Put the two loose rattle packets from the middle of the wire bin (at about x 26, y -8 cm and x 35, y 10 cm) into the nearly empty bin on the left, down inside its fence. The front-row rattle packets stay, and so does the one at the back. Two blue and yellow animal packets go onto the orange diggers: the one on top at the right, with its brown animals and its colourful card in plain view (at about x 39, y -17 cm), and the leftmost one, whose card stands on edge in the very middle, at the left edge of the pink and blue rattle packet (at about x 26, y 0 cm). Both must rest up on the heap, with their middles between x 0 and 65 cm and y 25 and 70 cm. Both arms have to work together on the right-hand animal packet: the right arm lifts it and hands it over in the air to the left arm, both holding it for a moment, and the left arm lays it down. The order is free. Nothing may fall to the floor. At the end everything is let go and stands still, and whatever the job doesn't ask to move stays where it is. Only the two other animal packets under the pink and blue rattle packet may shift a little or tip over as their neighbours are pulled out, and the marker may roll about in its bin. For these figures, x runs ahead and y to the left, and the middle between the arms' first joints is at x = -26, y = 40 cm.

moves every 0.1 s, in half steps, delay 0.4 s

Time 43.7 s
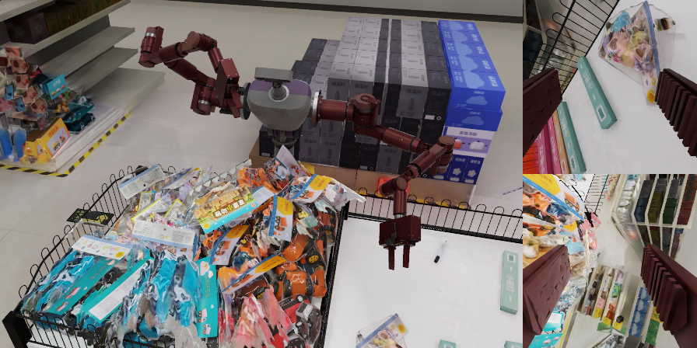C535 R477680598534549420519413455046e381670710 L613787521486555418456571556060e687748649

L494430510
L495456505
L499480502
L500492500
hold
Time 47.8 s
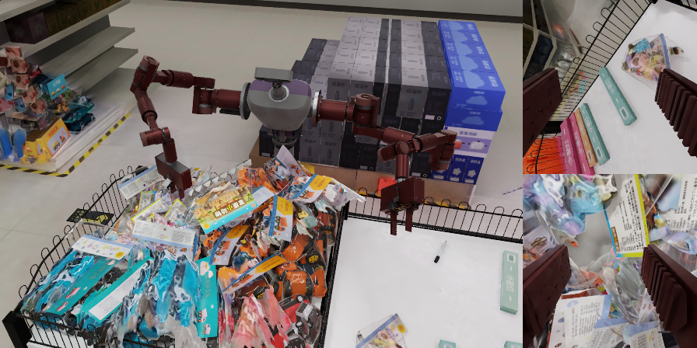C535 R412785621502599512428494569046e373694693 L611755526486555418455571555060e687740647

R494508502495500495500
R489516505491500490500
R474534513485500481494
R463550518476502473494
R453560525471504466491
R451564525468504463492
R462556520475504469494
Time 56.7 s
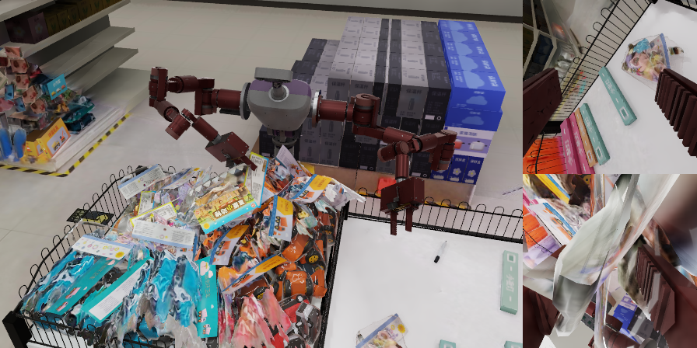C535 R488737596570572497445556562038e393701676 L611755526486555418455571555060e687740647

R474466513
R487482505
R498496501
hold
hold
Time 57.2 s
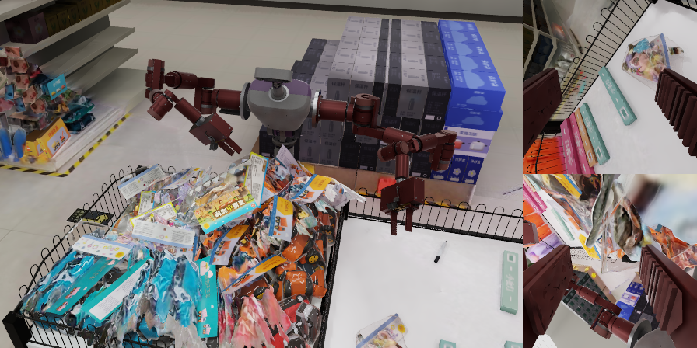C535 R474721599570571496446556562043e389694681 L611755526486555418455571555060e687740647

hold
R484504502501502502500
R469510502501504502500
R436520502499508504500
R408530505498512507500
R390536506496516507500
R378538507496518507500
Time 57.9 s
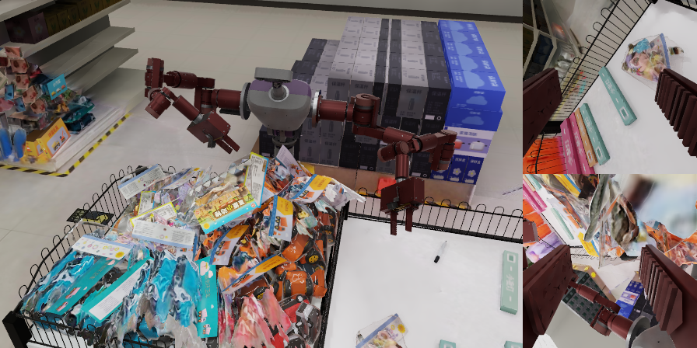C535 R473719600570571497445556562043e388694682 L611755526486555418455571555060e687740647

R378540507498516509500
R376538508498516509500
R378538507498518507500
R378540507496518507500
R378542507496516509500
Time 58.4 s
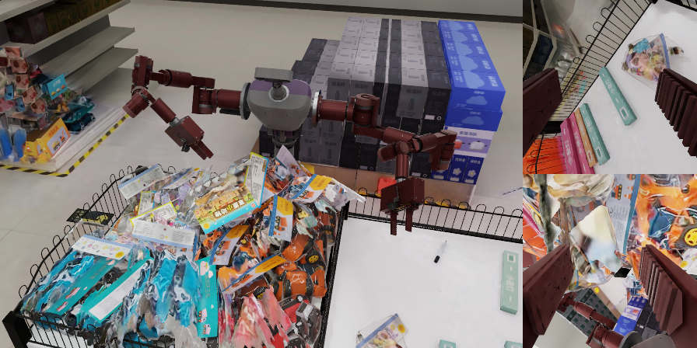C535 R445728602564576486450554568043e371696695 L611755526486555418455571555060e687740647

R378540507498516509500
R385550501498518509500
R390562492496518509500
R408580479496518509500
R421594467498518509500
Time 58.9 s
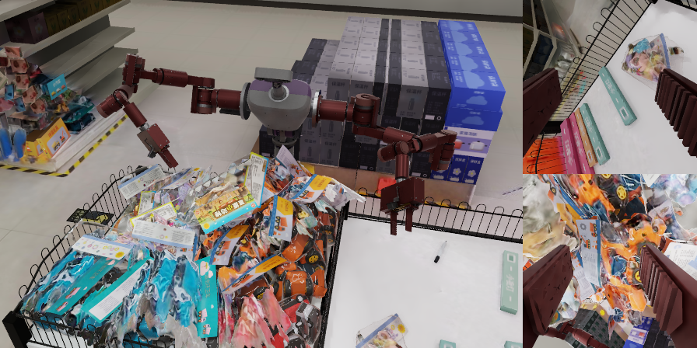C535 R413739604554580475457552573043e358699709 L611755526486555418455571555060e687740647

R438594462498516509500e488538493
R453590463498514507500e493538487
R467566476499508504500
R482540486501504502500
R492518492
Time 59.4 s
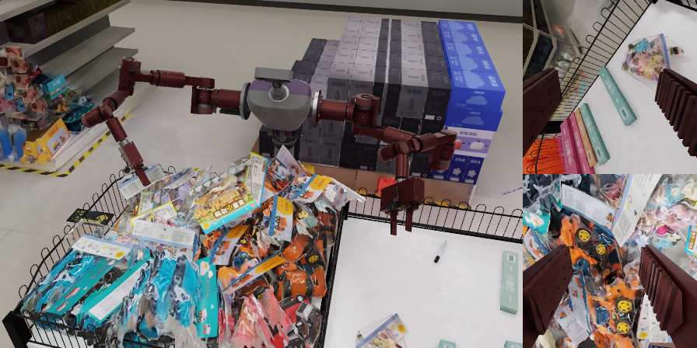C535 R387759598542584464465551578043e352705715 L611755526486555418455571555060e687740647

R498504499
hold
hold
R501510502494502500500
R499520502489504499500
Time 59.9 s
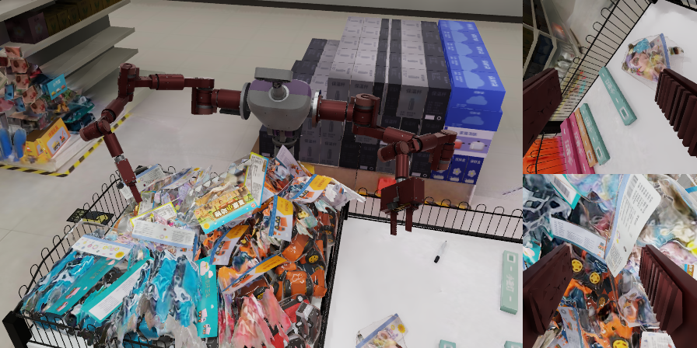C535 R381772594537584462468551580043e350711714 L611755526486555418456571555060e687740647

R497538505478506495500
R496556507467506492500
R489570513460508490491
R490578515456512489491
R493562506465510493495
R500548500478506493500
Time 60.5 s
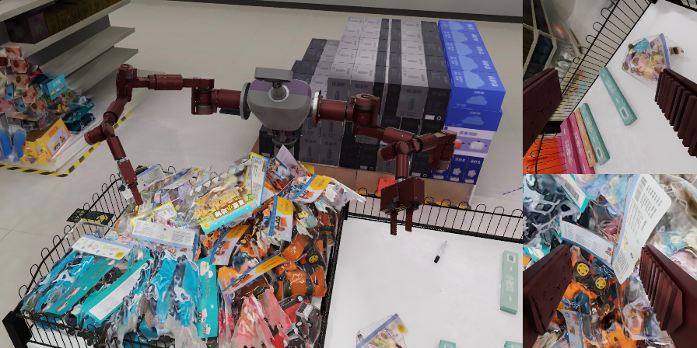C535 R381775593538579452471560575043e347714720 L611755526486555418456571555060e687740647

R507534486488504495500
R508530477
R514528474
R517522471
R514518476
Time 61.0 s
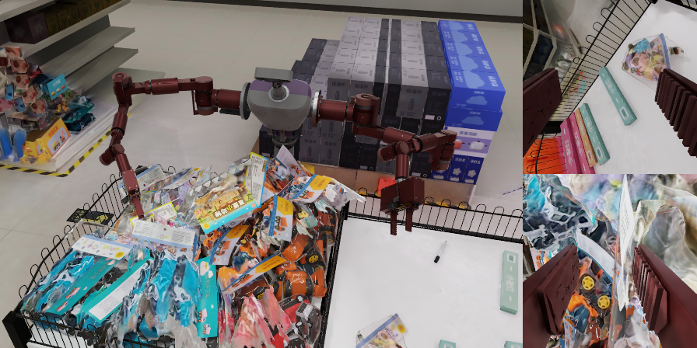C535 R380792594538555426480583552034e339730738 L611755526486555418456571555060e687740647

R513516480
R505508488500500500466
R501502498500500500466
R500500500500500500489
hold
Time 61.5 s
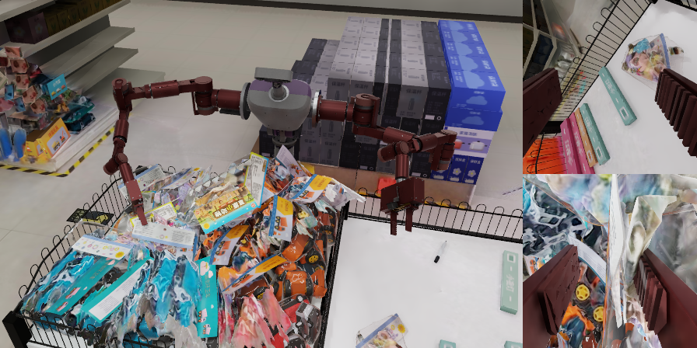C535 R384799588538555425481584552034e340733731 L611755526486555418456571555060e687740647

hold
hold
hold
hold
hold
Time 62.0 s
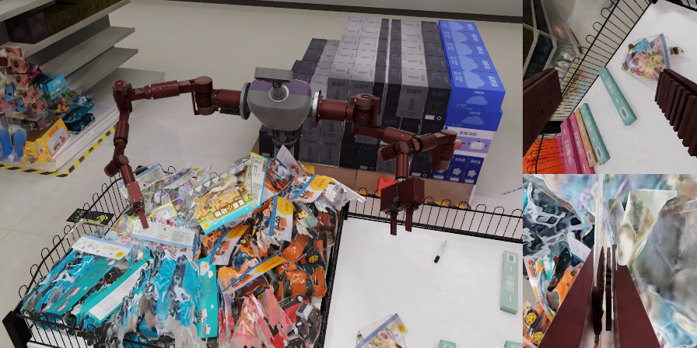C535 R385800587538555426481584552001e341733730 L611755526486555418456571555060e686739647

hold
R500484500 L497488503
R500468500 L489476507
R500438500 L477450514501504502500
R499410498 L466426521501508502500
R499400498 L461408527501508504500
R499396498 L456398530501508504500
R499396498 L452394531501508504500
R499396498 L452394529501508504500
R500400500 L452394529501508504500
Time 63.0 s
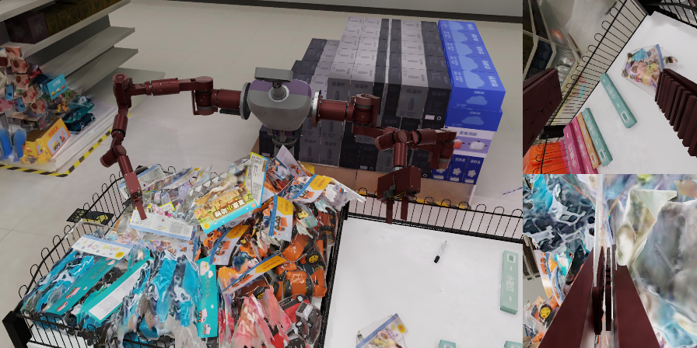C535 R384788587538555426481583552001e341728731 L607745529483555418457570557060e685737645

R500402500 L452394531501510504500
R499428498 L456404528501508502500
R499454498 L461414525501506502500
R500478500 L474440517
R500492500 L484464510501504502500
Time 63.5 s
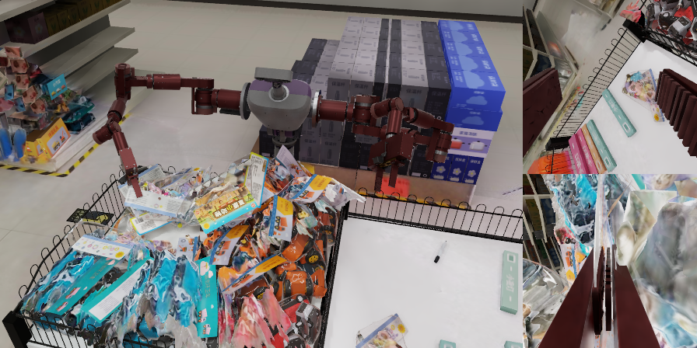C535 R384759587538555426481583552001e342718733 L593715538474556421459568561060e676724638

L493484506
L499496502
hold
hold
R502486501
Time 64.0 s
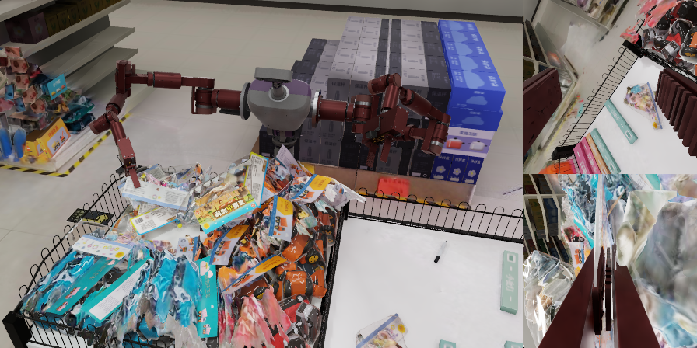C535 R384751587538555426481583552001e343715733 L586698542470556423461567563060e670714634

R504472501501502502500
R509440502500504506500 L487494507
R513412503498504507500 L474486513500502500500
R516390504496506509500 L446472529501506502500
R518380506494508510500 L424456543501508504500
R522376507494506510500 L408448551503510503494
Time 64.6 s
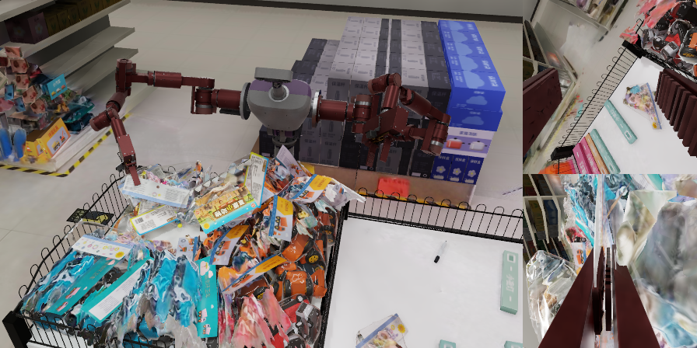C535 R384746587537556426481583553001e343712733 L586698543470556423461567564060e669713634

R524380506497506511500 L399444557503512503494
R533382508497506511500 L395442558501512504495
R544382509494506510500 L397442558501512504500
R554390509494508510500 L397442558501512504500
R563396510495508512500 L397442558501510504500
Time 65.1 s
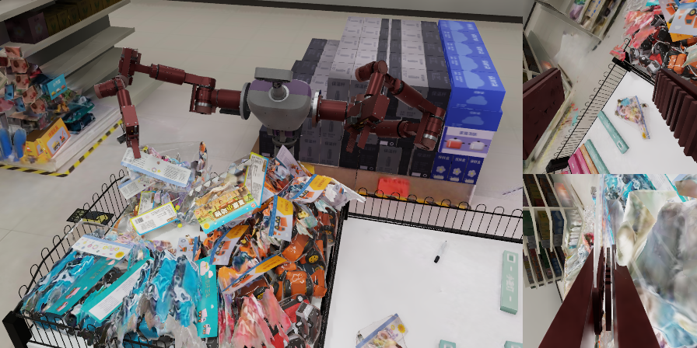C535 R389716588527556422477583551001e349699732 L568688553463557426464564567056e660705631

R577404511497506511500 L397442558503510503495
R584408511497506511500 L398442560503512503495
R590414512497506511500 L398444560501512504495
R596422512497506511500 L397444558501510504500
R597424514494506510500 L397444558503510503500
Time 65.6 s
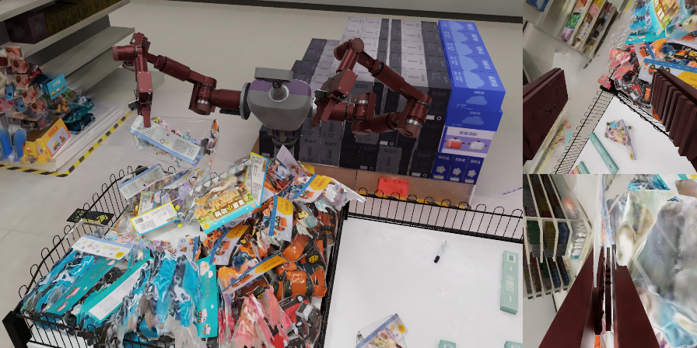C535 R400690590517555418474582550001e358683730 L543675566455556431468562571052e644692629

R599424513494506510500 L396442560501512504500
R594424513497506511500 L397442558502512506494e410462528
R599426513497506511500 L396444560503510505494
R592432513496506509500 L407448555503510503500
R581438510498506509500 L412452552501510502500
